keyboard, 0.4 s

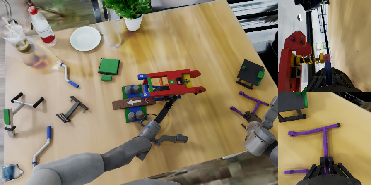R 477 861 302, 39 71 59, 81 4 -59, 9. L 149 824 362, 60 2 80, -4 100 0, 12. Camera 878, 0 90 43, 100 0 0

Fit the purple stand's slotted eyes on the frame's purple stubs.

R> a1 r33 x9 L> x12
